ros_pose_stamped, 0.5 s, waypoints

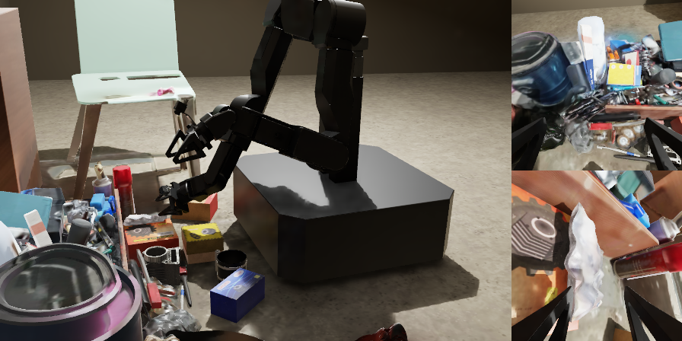R 591 -144 142, 74 -45 -50, 1 -73 68, 52. L 606 281 462, 84 10 -53, 2 -99 -16, 99. Base. Camera 836 1656 926, -29 -89 -34, -95 31 0
right_pose: {position: {x: 0.5911, y: -0.1440, z: 0.1417}, orientation: {x: 0.852, y: 0.154, z: 0.375, w: 0.331}}
right_gripper: {position: 0.0517}
left_pose: {position: {x: 0.6064, y: 0.2814, z: 0.4624}, orientation: {x: -0.874, y: 0.031, z: -0.480, w: 0.072}}
left_gripper: {position: 0.0992}
base: {forward: 0.0000, left: 0.0000, turn_left: 0.000}

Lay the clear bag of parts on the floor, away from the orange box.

right_pose: {position: {x: 0.5991, y: -0.1450, z: 0.1307}, orientation: {x: 0.852, y: 0.153, z: 0.377, w: 0.329}}
right_gripper: {position: 0.0511}
left_pose: {position: {x: 0.6064, y: 0.2818, z: 0.4614}, orientation: {x: -0.873, y: 0.030, z: -0.481, w: 0.072}}
base: {forward: -0.0001, left: 0.0000, turn_left: -0.001}
